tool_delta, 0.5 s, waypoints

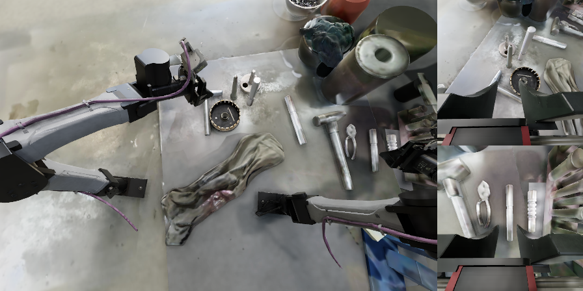R 593 580 85, 6 74 68, 99 3 -12, 42. L -61 486 307, 78 42 46, 52 -3 -85, 51. Camera 654, -4 98 21, 100 4 0

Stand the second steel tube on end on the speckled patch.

R456507535499500499499 L500500500500500500499
